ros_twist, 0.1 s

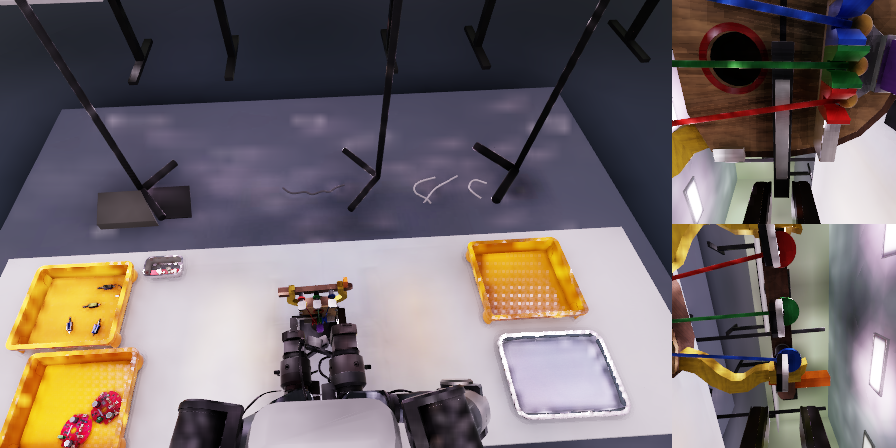R 324 -49 287, 100 5 1, -1 -8 100, 17. L 365 93 137, 100 4 -4, -4 -1 -100, 9. Camera -98 -22 1317, 57 -2 -82, -5 -100 -1

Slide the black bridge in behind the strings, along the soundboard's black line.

right_twist: {linear: {x: 0.000, y: 0.000, z: 0.000}, angular: {x: 0.00, y: 0.00, z: 0.00}}
right_gripper: {position: 0.017}
left_twist: {linear: {x: -0.001, y: -0.033, z: -0.001}, angular: {x: 0.00, y: 0.00, z: 0.00}}
left_gripper: {position: 0.000}
